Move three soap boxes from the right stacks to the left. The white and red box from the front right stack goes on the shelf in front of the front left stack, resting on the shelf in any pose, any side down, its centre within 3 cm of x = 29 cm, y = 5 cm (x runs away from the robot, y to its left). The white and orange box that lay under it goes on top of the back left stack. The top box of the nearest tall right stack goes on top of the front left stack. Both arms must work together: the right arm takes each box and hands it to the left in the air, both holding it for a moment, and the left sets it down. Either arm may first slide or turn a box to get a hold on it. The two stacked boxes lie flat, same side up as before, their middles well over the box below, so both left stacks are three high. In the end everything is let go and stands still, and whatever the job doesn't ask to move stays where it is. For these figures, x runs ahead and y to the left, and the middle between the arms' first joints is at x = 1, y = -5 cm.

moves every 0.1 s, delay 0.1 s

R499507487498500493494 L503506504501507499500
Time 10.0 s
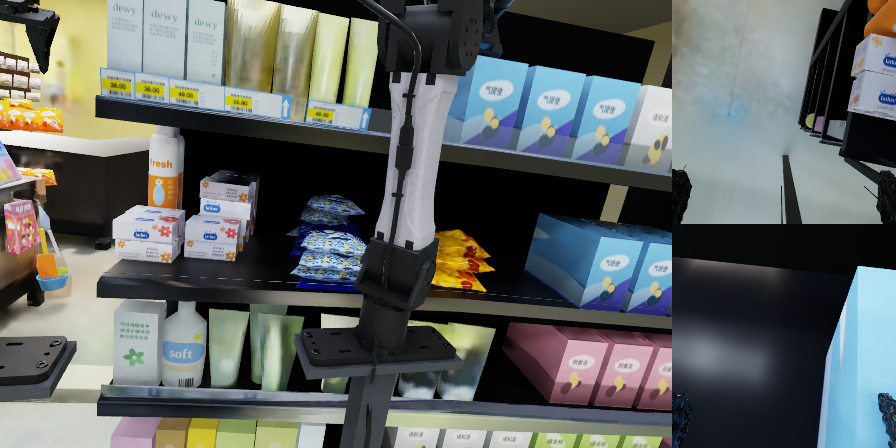C514 R544463445476553581596501528094 L383495396488589544595498530094

R499514473495500486494 L505513507503514498500
R497514471495500485489 L506513508503515498500
R495512461495499482489 L507513510505519497500
R494514455495499479489 L509510513508523498500
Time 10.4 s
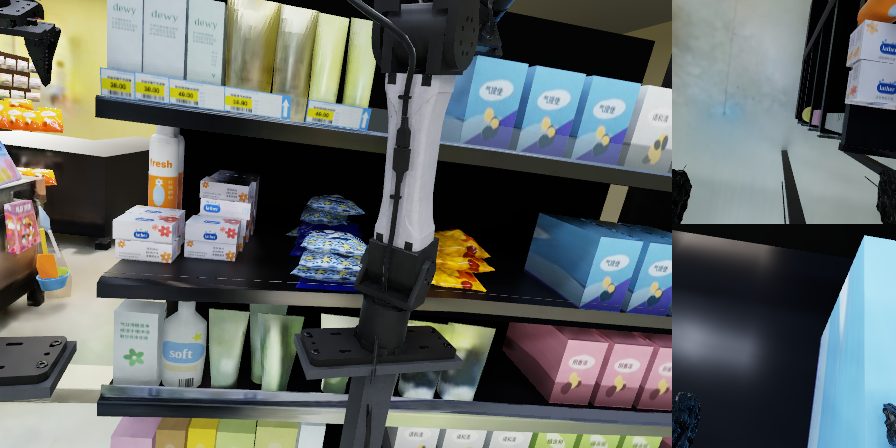C514 R544467441482558579596493527082 L384500397494590544598496522094

R495514461494499483489 L509510511507520498500
R495516459493499481489 L511511511508522498500
R497518458492499479489 L511512513509524497500
R498519463492500483489 L510510510508520497500
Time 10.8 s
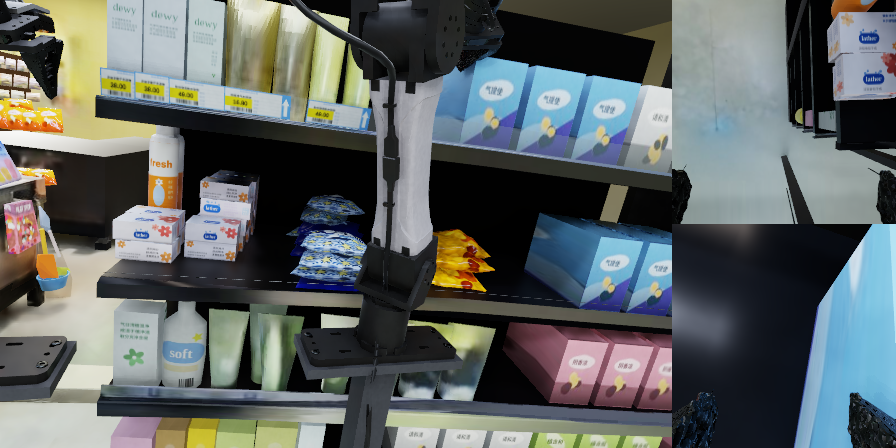C514 R543470430492563577593476529065 L386505399504588547600493504094

R498518460491500482489 L511512511509522497500
R499520458490499480489 L512516513509524496500
R499519465491499484489 L510514510508520497500
R499522462490498482489 L511516511509522496500
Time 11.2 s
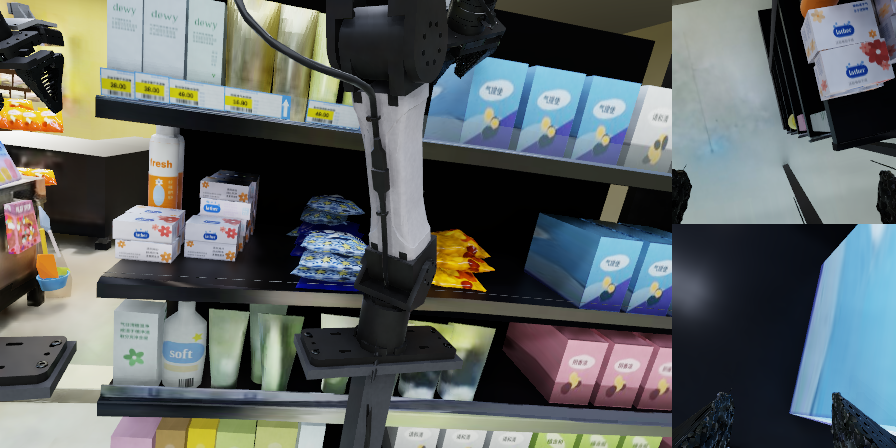C514 R542475420504568573587461531049 L388510401516586549598491485094

R500525461488497480489 L513518511510524496500
R501532459485495478489 L515523512511528495500
R501534459484493478489 L516527512511529494500
R499537463482489479489 L517526511513530494500
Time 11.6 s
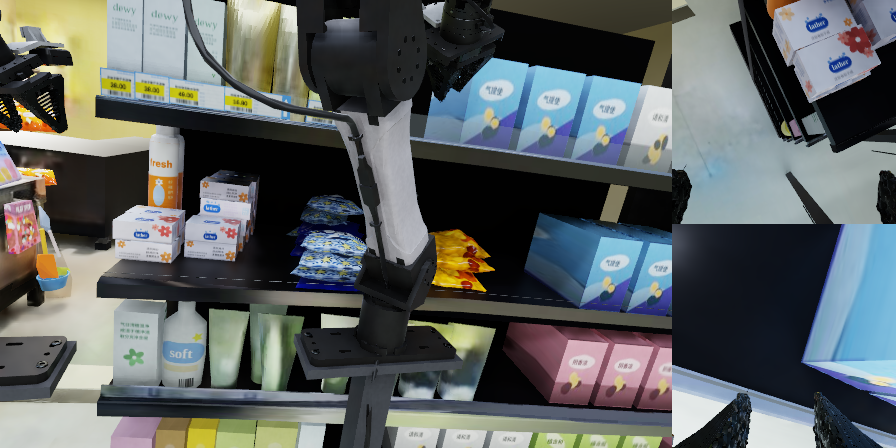C514 R542482410516573567577448538032 L390517404529582549593489464094

R498539466481487480489 L518525510514529494500
R495541471480484483489 L519525509514529494500
R492542475480482485489 L519526508515529494500
R486542478482481488491 L520526506515529494500
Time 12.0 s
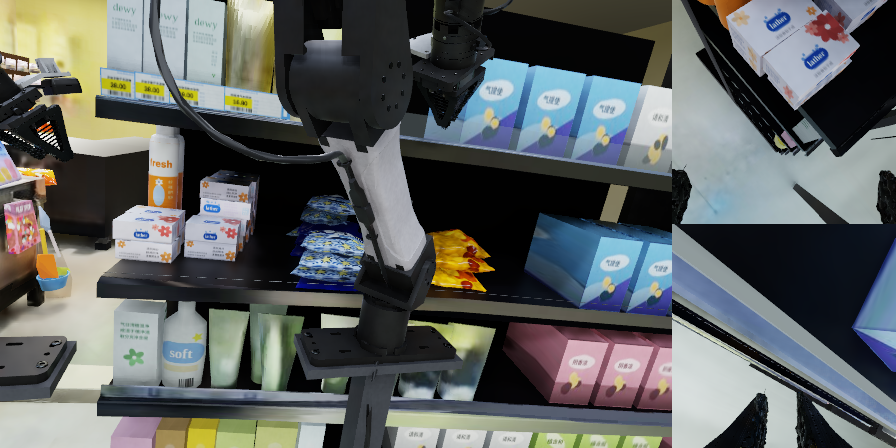C514 R541494402522580557560444556015 L394527406545577545579489440094

R482542480484480491495 L522526505515528493500
R488529483489487493500 L519516503512521494500
R487527486491489495500 L520515503512520493500
R482528487492489497500 L521516502512520493500
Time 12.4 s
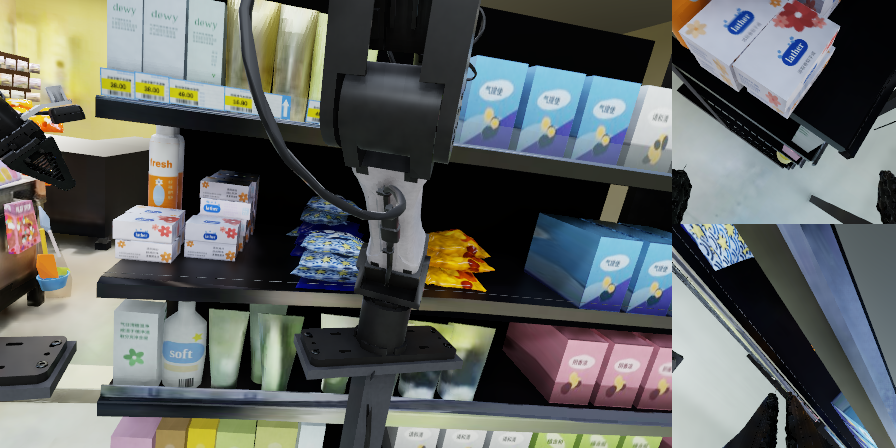C514 R535505399516586549540449576007 L397536408556572541563494423094

R480528488493490499500 L521517501510519492500
R481527489495493500500 L519511499507513493500
R480526490497494500500 L515501499505508494500
R479526492499493500500 L513496498504504494500
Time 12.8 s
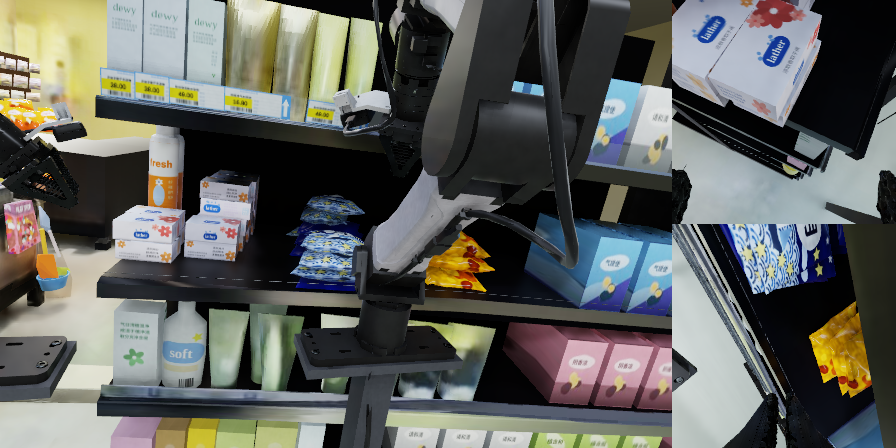C514 R525514397506589545522455586007 L399542409563569537551499414094

R478524495502495501500 L512495498502503493500
R478523500506497502500 L512495497501502493500
R475521504508497503500 L512495497501502493500
R473519509511498505500 L511497496499502494500
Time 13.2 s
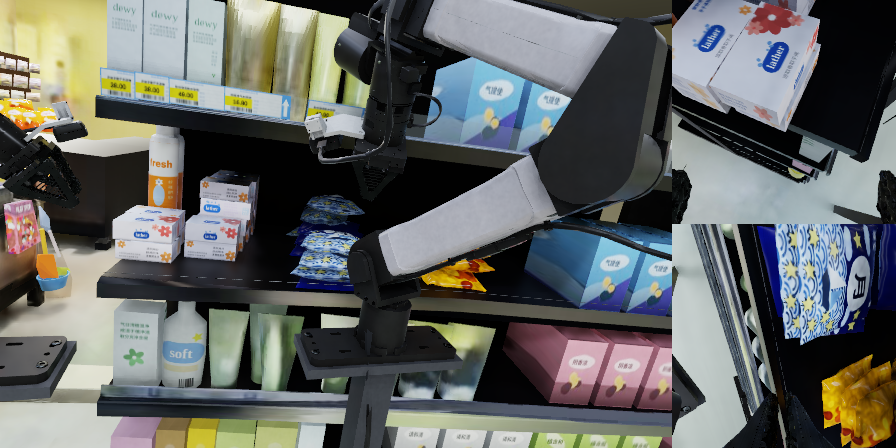C514 R515524394498591542503458591007 L400542410564567538549502413094

R470517513514499507500 L509498495498501495500
R466517514515497509500 L506499495497500496500
R476509513512501508500 L504500496497500497500
R474507515513501509500 L502501497
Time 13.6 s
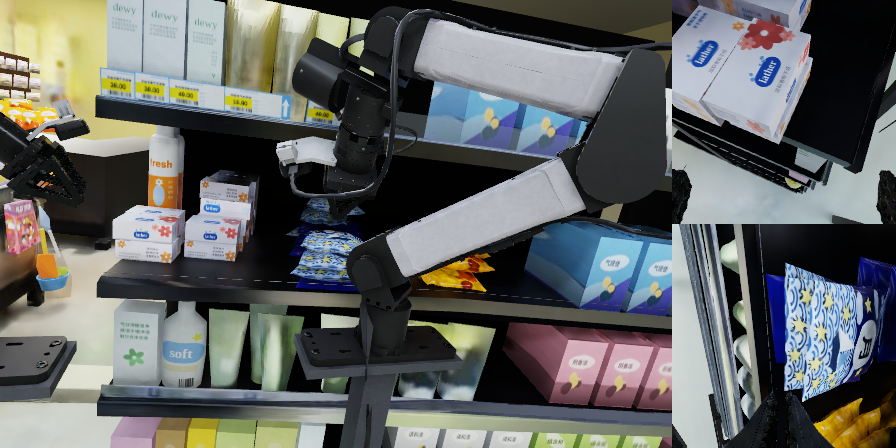C514 R505532395490587548493451587007 L402541409567564537548501412094

R469508516514499509500 L500501498
R462516516515495508500
R470510514512497507500
R468508517513498508500
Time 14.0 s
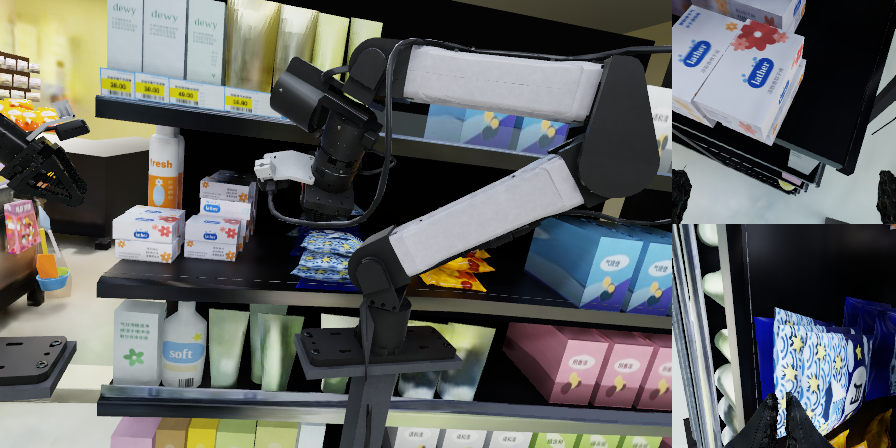C514 R496538397483582555491443582007 L403541409568564536548498412094

R463507520515496509500
R459513521517494508500
R467507517514495506500
R464502521516494507500
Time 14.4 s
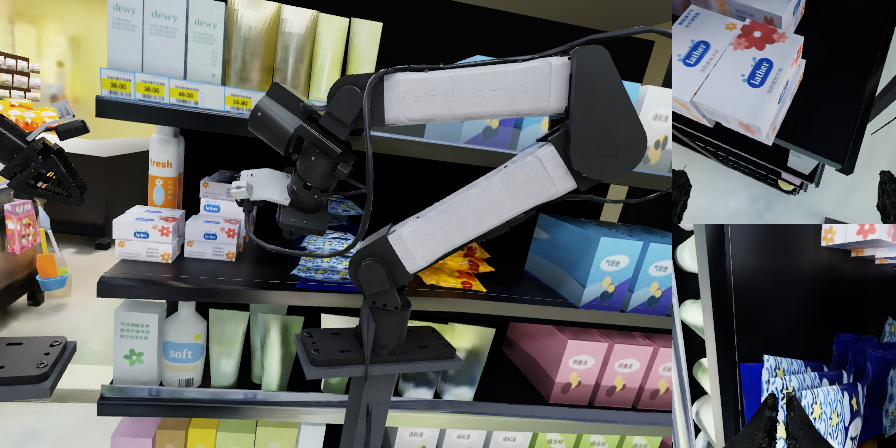C514 R488544401477576561489436576007 L403541409568564536548498412094

R461500525518493508500
R459506529520492507500
R469501523516494506500
R470494528517494507500
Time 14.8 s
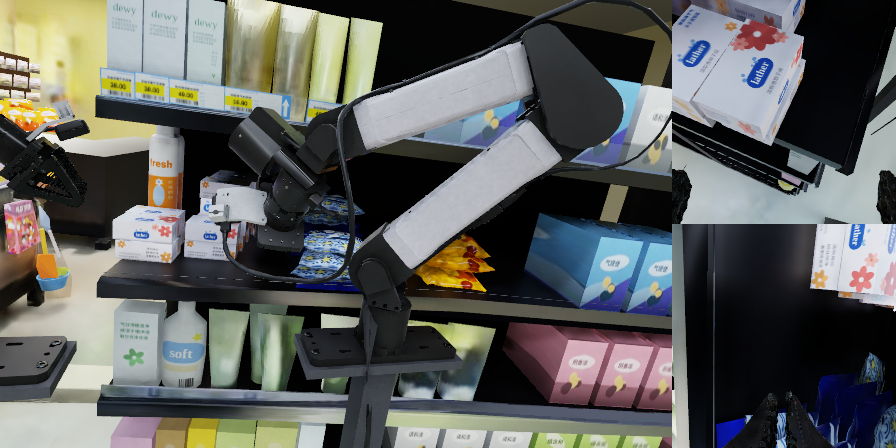C514 R478551405471569567482428567007 L403541409568564536548498412094

R470489531519494509500
R472494533519495506500
R476493526516495506500
R477487524516495507500
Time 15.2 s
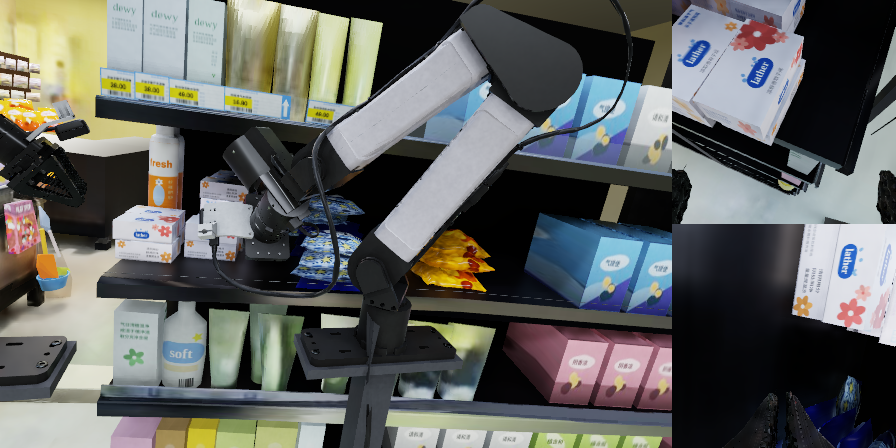C514 R472554413467561572478421557007 L403541409568564536548498412094

R479483521515495509500
R483487519513495507500
R486488515511495506500
R486488513509495506500
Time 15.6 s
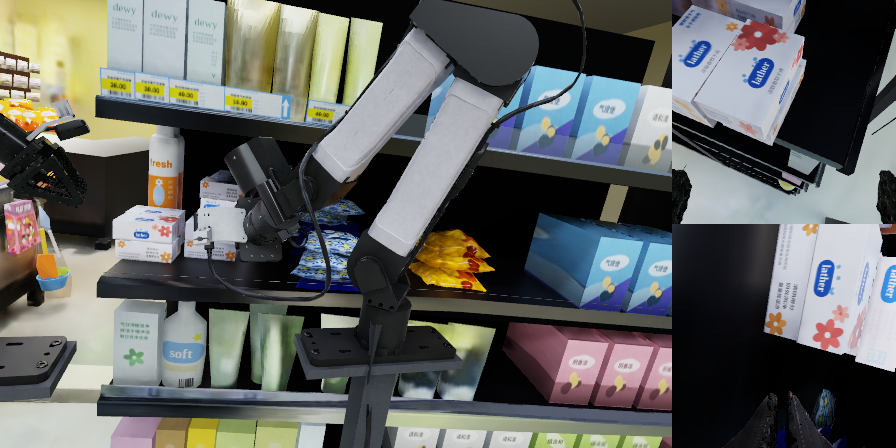C514 R468554418463552577478414547007 L403541409568564536548498412094

R487489511508495506500
R488491510508496505500
R489493509507496505500
R491493507506496505500
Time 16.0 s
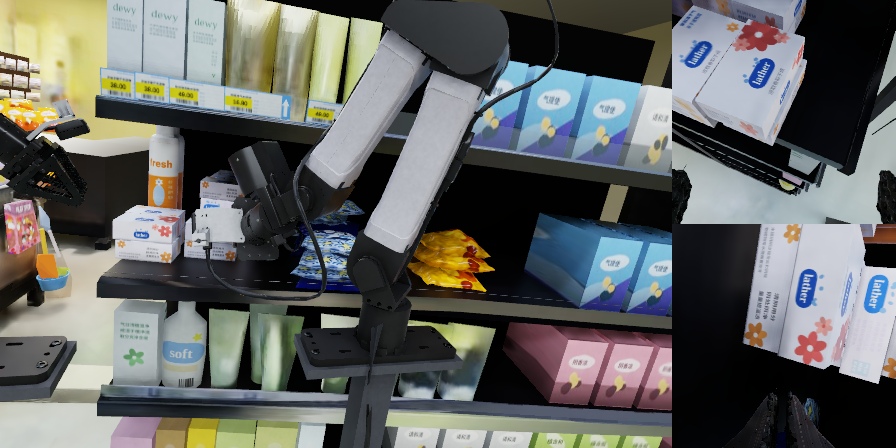C514 R466554421460546579477411540007 L403541409568564536548498412094

R493491505505497505500
R495491503504498505500
R495492502503499504500
R497495501502499503500
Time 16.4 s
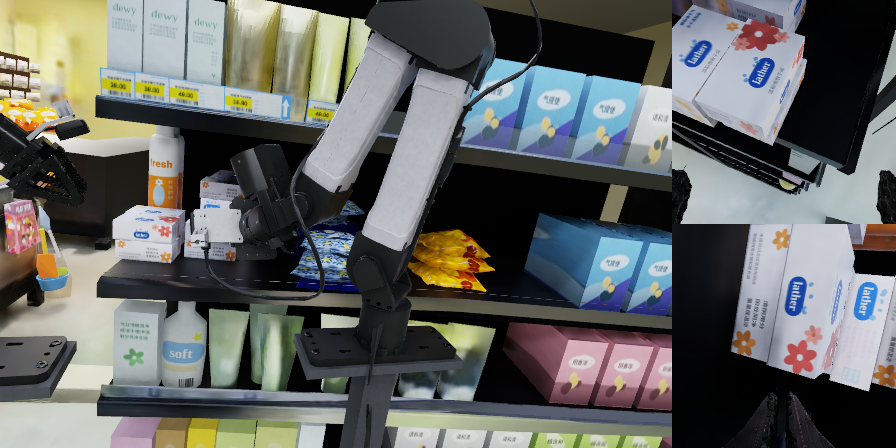C514 R464553423458543580478410537007 L402541409568564536548498412094

R498496501
R499497500
R499498500
hold
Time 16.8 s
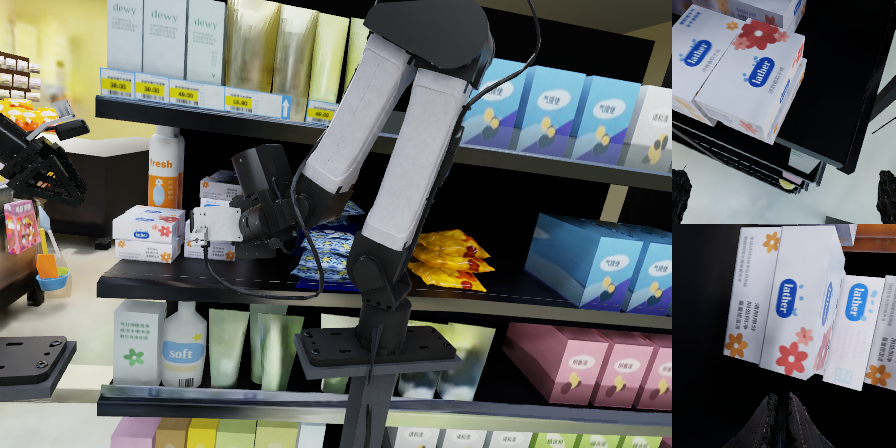C514 R464552423457541580480409535007 L402541409568564536548498412094

hold
hold
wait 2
R503507514
R505513527
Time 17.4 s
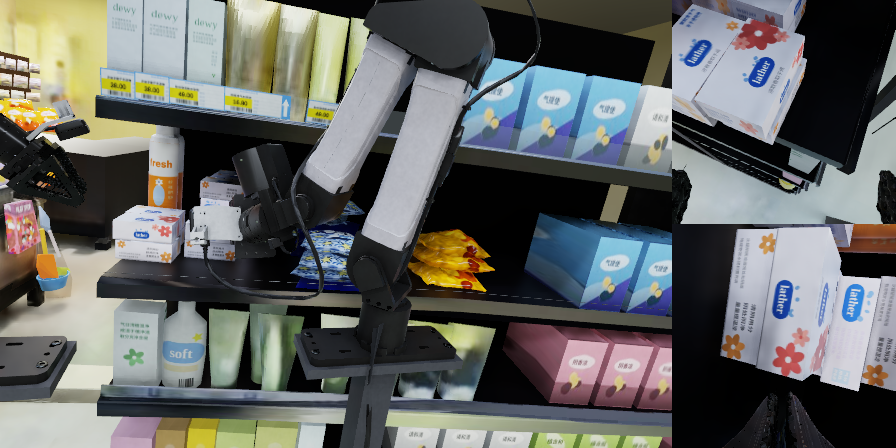C514 R464552423456540580480409535007 L402541409568564536548498412094

R505516535499499500500
R496505526501496502500
R486492519503494505500
R477484511504494506500
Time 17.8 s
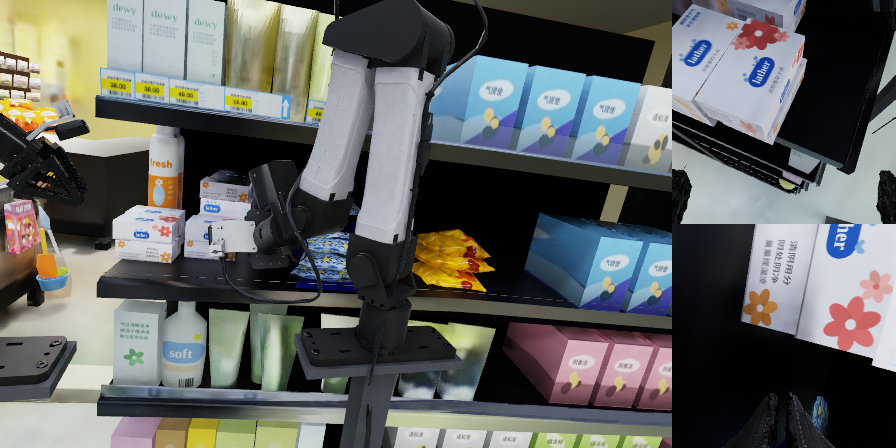C514 R470561432462546580477411540007 L402541409568564536548498412094

R474484508504496505500
R475487501503497504500
R477490494502498503500
R476492491501499503500
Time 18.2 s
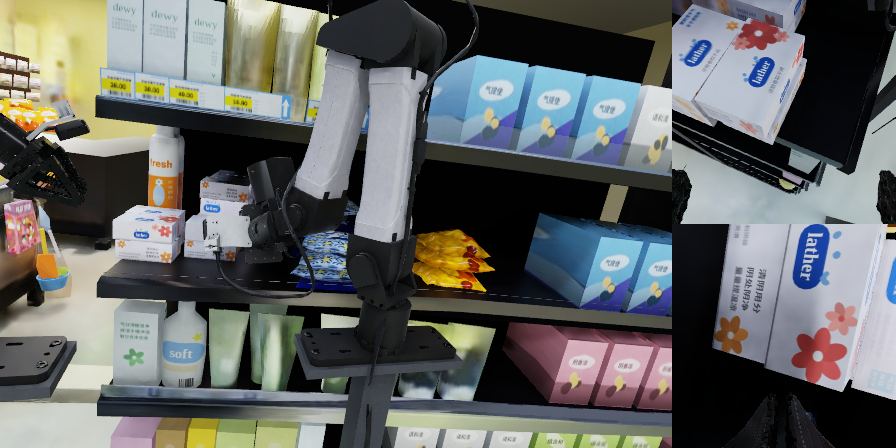C514 R465559433457543579478410537007 L402541409568564536548498412094

R479492493501501503500
R487493492503507503540
R495496489504510503540
R500497488504512503527
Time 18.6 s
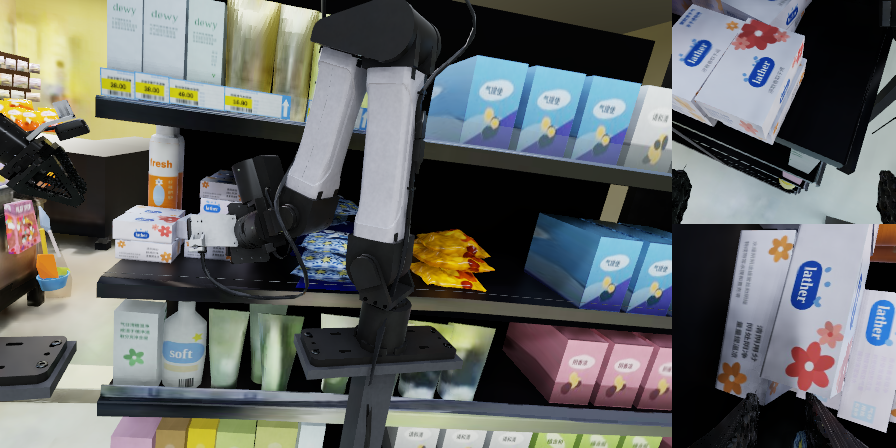C514 R459558429454542579478409535036 L402541409568564536548498412094

R503494493504511504507
R502492498505512505500
R500492501505512505500
R497492501506513504500
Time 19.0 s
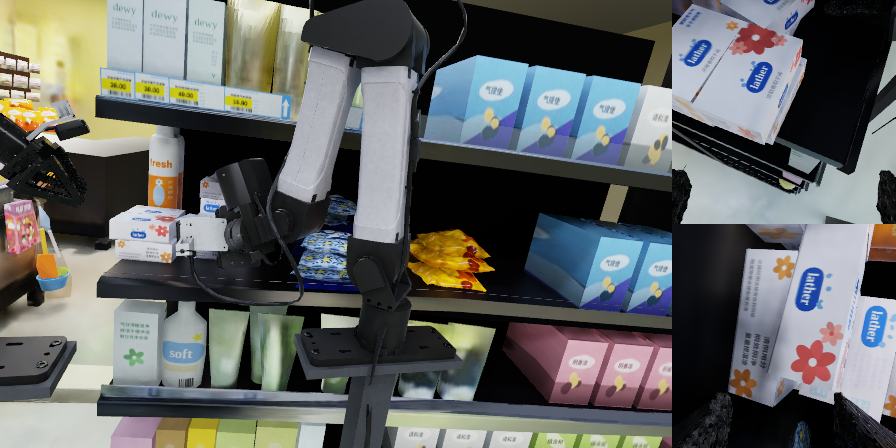C514 R458558425459539582481408534053 L402541409568564536548498412094

R494488503506513505500
R490484504507513507500
R492485505507512507500
R496489504505510505500
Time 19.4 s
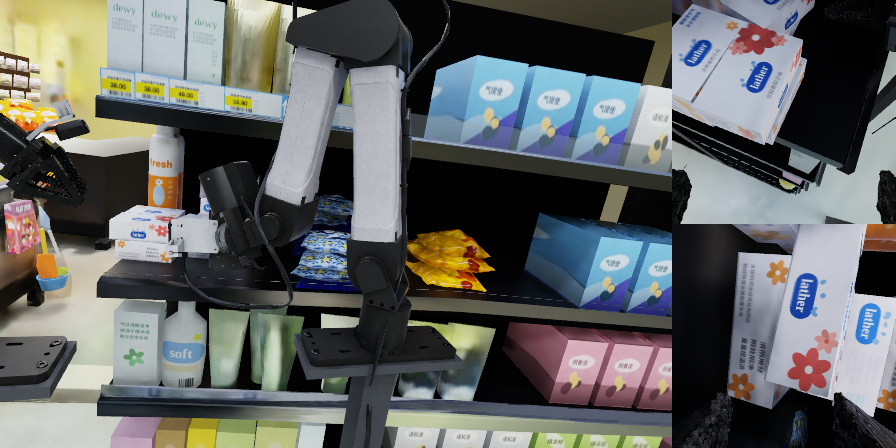C514 R457557425464535587484406531053 L402541409568564536548498412094

R498491503504508504500
R498490503503506504500
R496491502502505504500
R496492502502504504500
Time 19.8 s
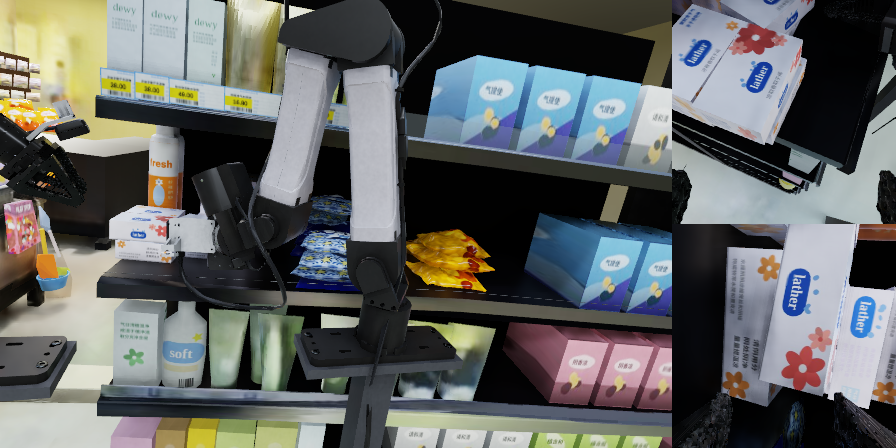C514 R457556425468532589486405529053 L402541409568564536548498412094

R496492502502504504500
R497494501501503502500
R499497501
hold
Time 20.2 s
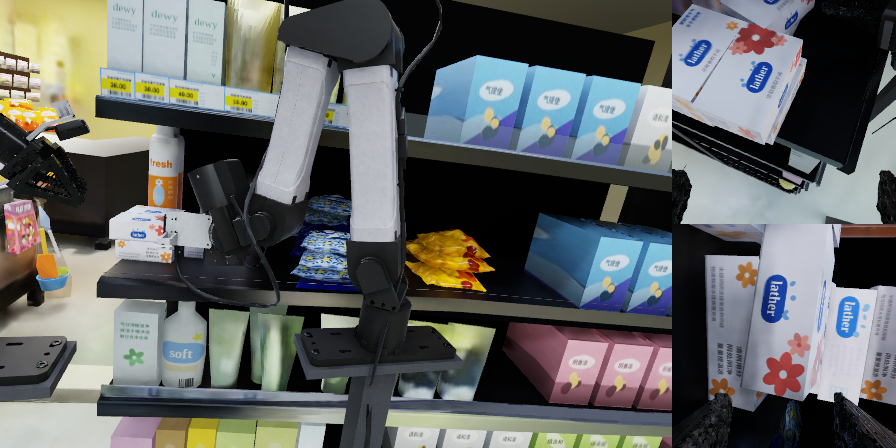C514 R456554426469530590491404528053 L402541409568564536548498412094

R502502499
R502503499
R501502499
hold
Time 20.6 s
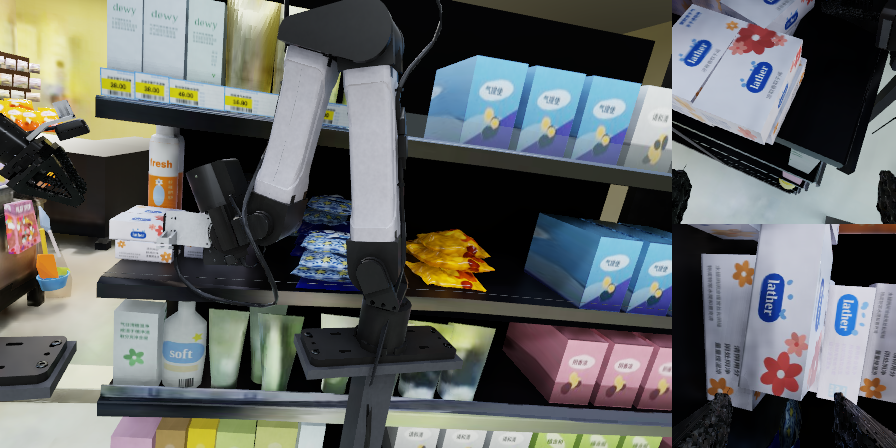C514 R456554426470530591491405528053 L402541409568564536548498412094

hold
hold
hold
hold
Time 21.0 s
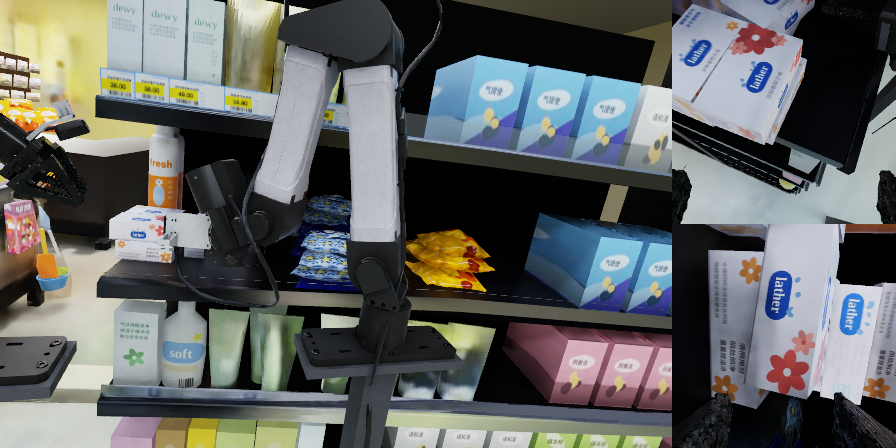C514 R456555426471530591490405529053 L402541409568564536548498412094

R493501509501500502500
R487503517
R486504519
R489504516
R493502509501498501493
R494501505501498501493
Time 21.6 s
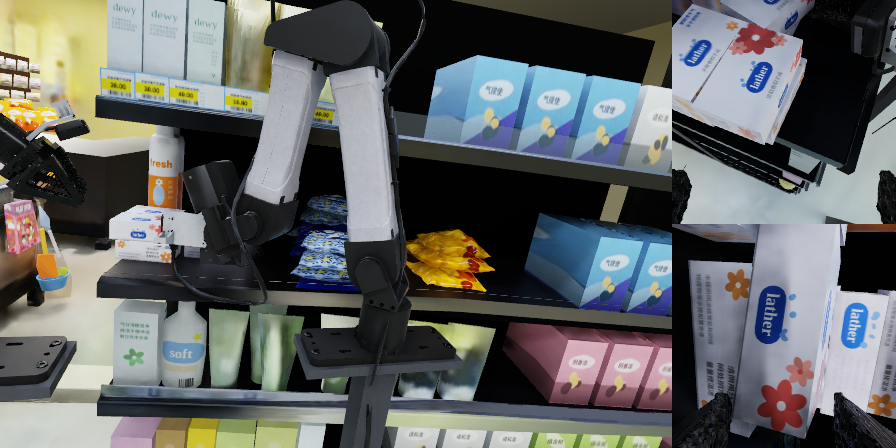C514 R454556430473530591491405528051 L402541409568564536548498412094

R494501504501498501486
R495500504501498501486
R495500504501498502486
R494499504501498502490
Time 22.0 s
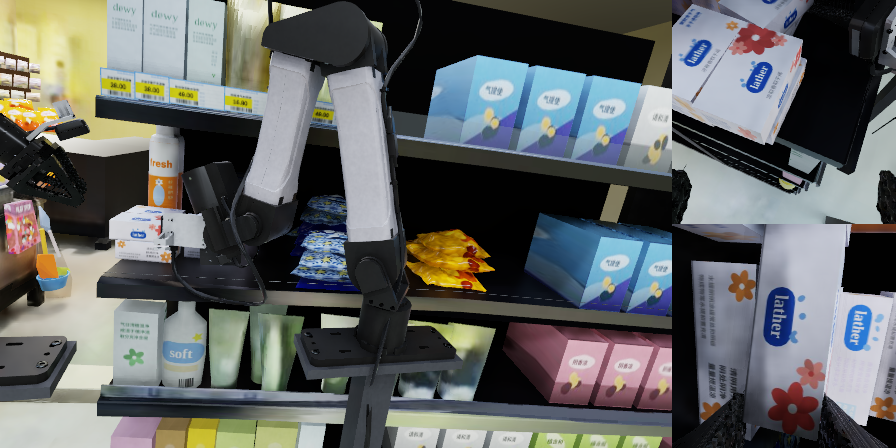C514 R454556430473530591490405528036 L402541409568564536548498412094

R495498503501498502492
R495498502500498502493
R497498502500499502493
R497498501
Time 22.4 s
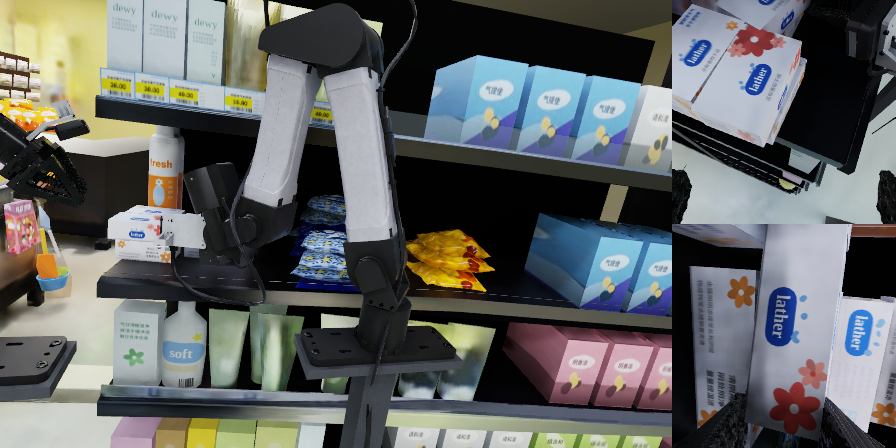C514 R453556431471530591490405528035 L402541409568564536548498412094

R498498501
R498498500
R499498500
R505488494
R511478488
R519479476501497501490 L512507492500504499500
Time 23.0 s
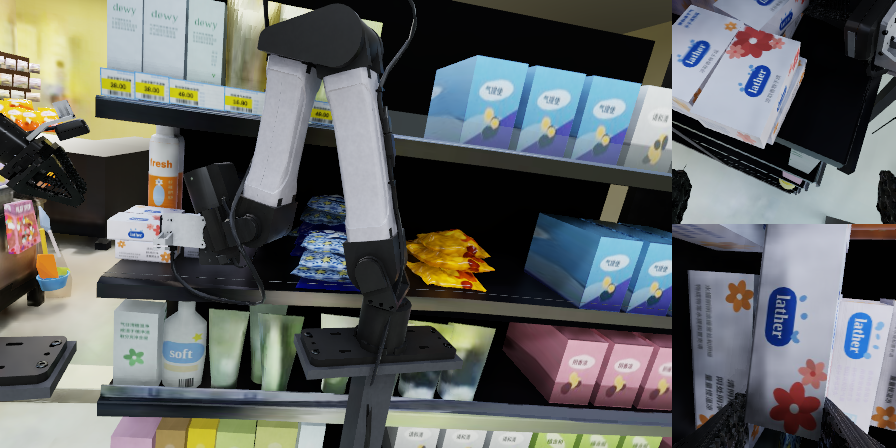C514 R453556431471530591490404528035 L402541409568564536548498412094

R527485466501494501490 L523514484500509499500
R529502465499493497490 L527517481500510498500
R523509463499492497490 L532519477500513497500
R514505460500491500490 L532518478502515497500
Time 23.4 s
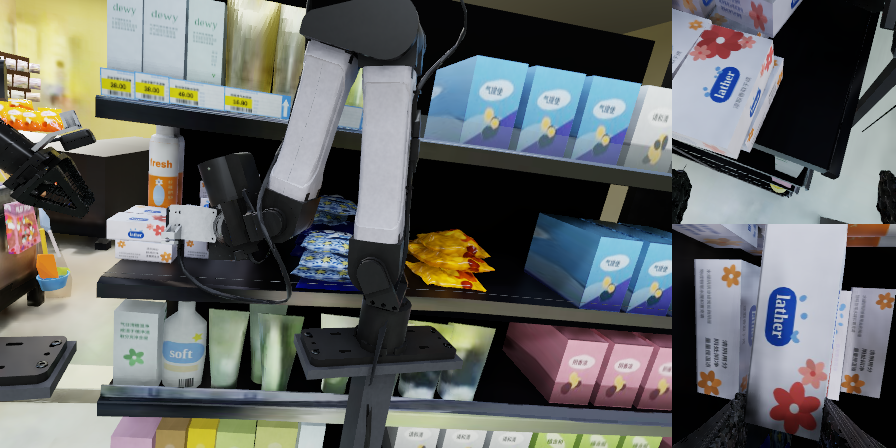C514 R457551422463528589490404527035 L408545405571563530542497409094

R510503462500491501490 L528515480502514498500
R504500466500493503490 L533516482502514497500
R500497473500496504490 L534516484502513497500
R498497474500496504490 L535517485501512496500
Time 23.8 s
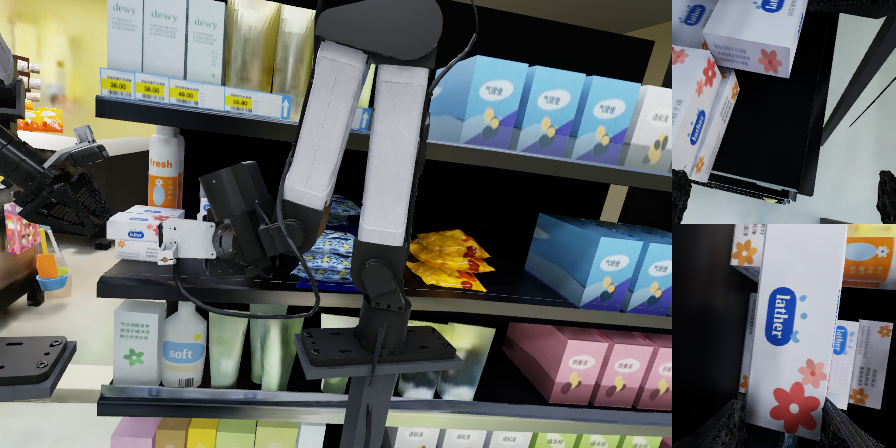C514 R455553410451530582485405526035 L416549401576562521528498404094

R503498484 L525511489501508497500
R503498489501501502490 L514506494501504497500
R502498492501502501490 L508503496500501497500
R499499491 L507501495499500496500
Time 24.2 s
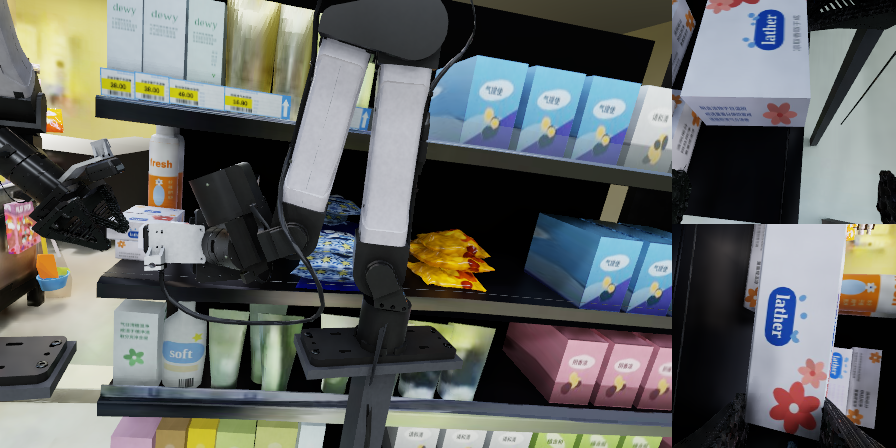C514 R452552403444529578485404525035 L422553399577562515519499402094

R498499493500502501490 L507501494499500496500
R500501495 L508501494498500496500
R503504496501503498490 L508501494498500496500
R504505496501503497490 L507501495499500496500
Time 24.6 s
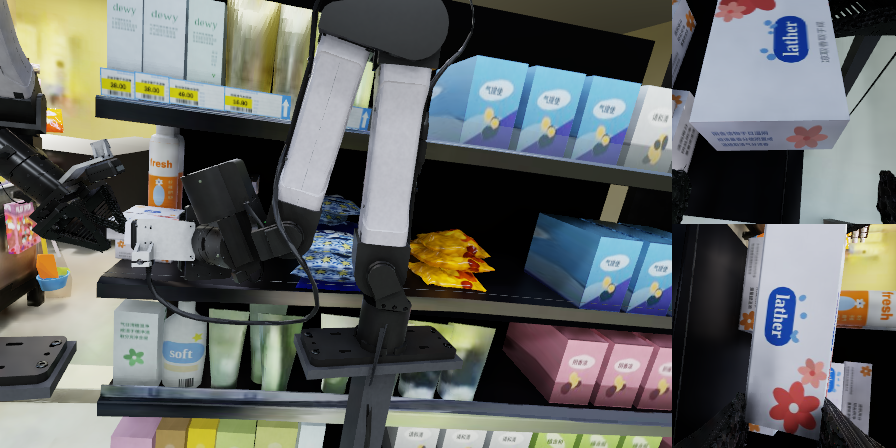C514 R448551400441527576488404526035 L423553398577562515519499402094

R504506496501502496490 L504500497
R503504496501503497490 L502500498
R505505498501503497490
R507506499501504496490
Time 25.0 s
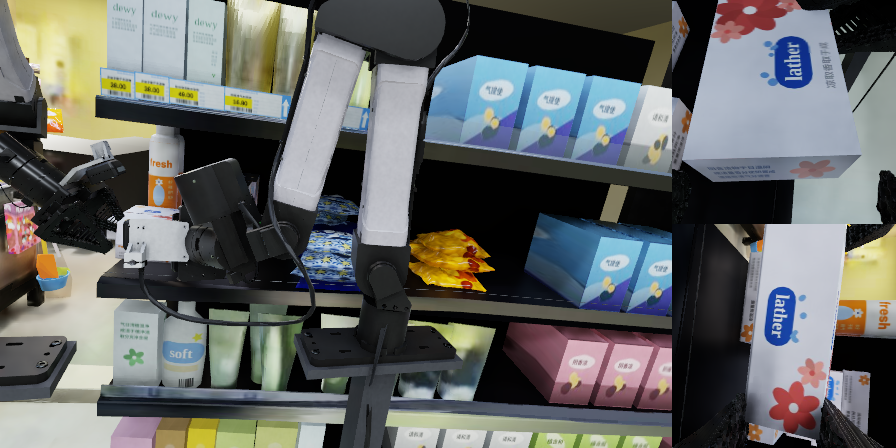C514 R446550398439527575488404525034 L424553397579559515519498402094

R510507501501504496490
R510506502501504496490
R510506502501504496490
R510506502501504496490
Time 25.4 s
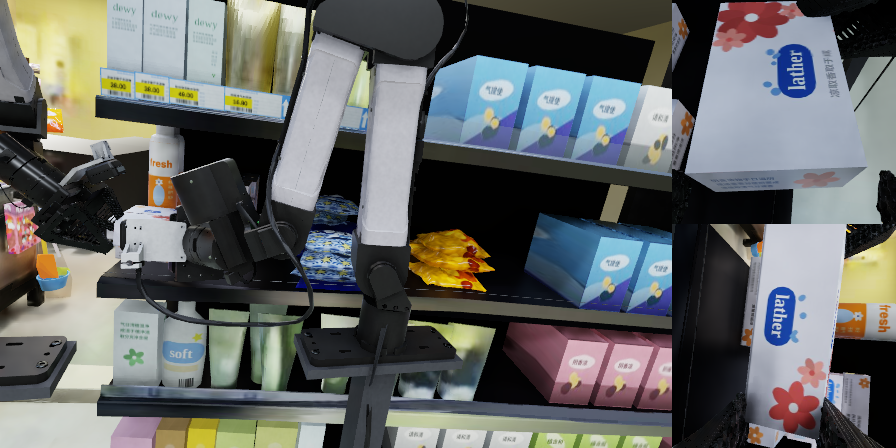C514 R446551398439527575488404525034 L424553397579559515519499402094

R509505501501504496490
R507503501501503497490
R505502501
R503499501
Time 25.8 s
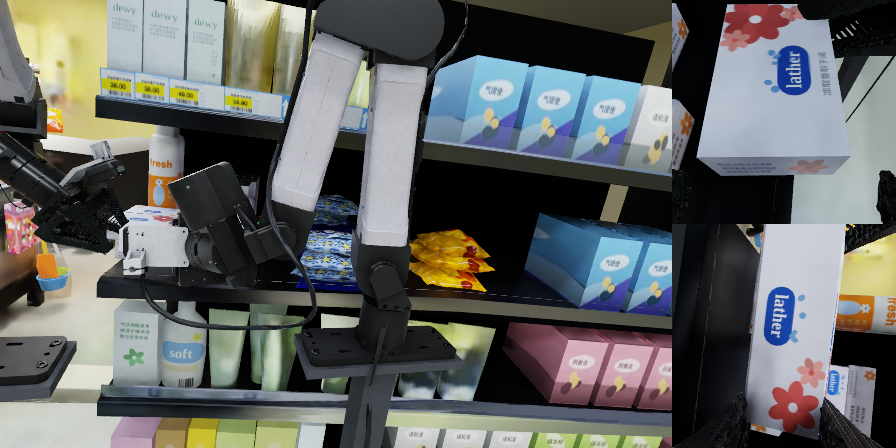C514 R448552398443529577485404525034 L424553397579559515519498402094

hold
hold
R499498500
R499498499
